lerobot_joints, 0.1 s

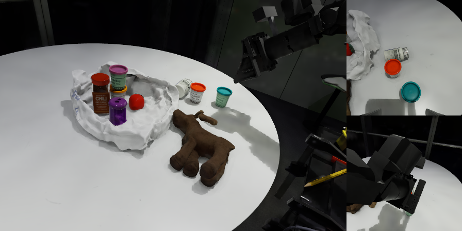R joints -23 88 50 -4 -17 -14, 372 -116 126, 76 -1 -65, -3 -100 -2, 73. Camera 201 482 360, 45 -69 -56, -78 -61 14
{"j1.pos": -23.1, "j2.pos": 88.0, "j3.pos": 49.7, "j4.pos": -4.4, "j5.pos": -16.8, "j6.pos": -13.8, "grip.pos": 98}

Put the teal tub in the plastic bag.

{"j1.pos": -25.8, "j2.pos": 87.1, "j3.pos": 48.7, "j4.pos": -3.3, "j5.pos": -19.9, "j6.pos": -17.4, "grip.pos": 99}
